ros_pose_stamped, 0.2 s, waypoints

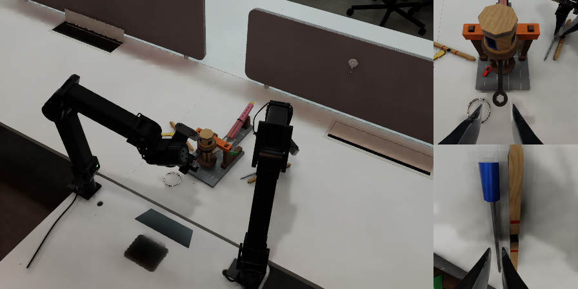R 364 -166 30, -12 8 -99, -57 -82 0, 13. L 179 24 138, 67 -8 -74, -12 -99 0, 34. Camera -491 -472 1125, 58 33 -74, 50 -86 0
right_pose: {position: {x: 0.3638, y: -0.1655, z: 0.0301}, orientation: {x: -0.952, y: 0.299, z: 0.069, w: 0.022}}
right_gripper: {position: 0.0132}
left_pose: {position: {x: 0.1794, y: 0.0244, z: 0.1382}, orientation: {x: 0.931, y: -0.056, z: 0.360, w: 0.021}}
left_gripper: {position: 0.0343}

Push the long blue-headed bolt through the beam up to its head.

right_pose: {position: {x: 0.3646, y: -0.1632, z: 0.0202}, orientation: {x: -0.951, y: 0.301, z: 0.066, w: 0.022}}
right_gripper: {position: 0.0125}
left_pose: {position: {x: 0.1792, y: 0.0244, z: 0.1383}, orientation: {x: 0.931, y: -0.055, z: 0.360, w: 0.021}}
left_gripper: {position: 0.0349}
